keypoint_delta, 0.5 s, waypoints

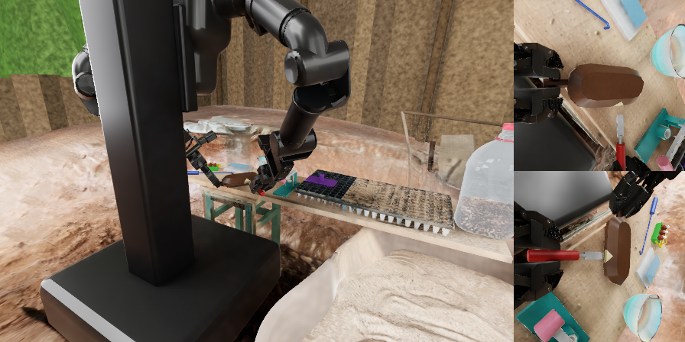R 9 413 988, -29 71 65, 91 0 41, 18. L -172 430 1098, 53 82 20, 35 1 -94, 14. Camera 447, 0 32 95, 100 0 0

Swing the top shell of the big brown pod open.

R498509504517499507484499492 L498500489494500521501500493
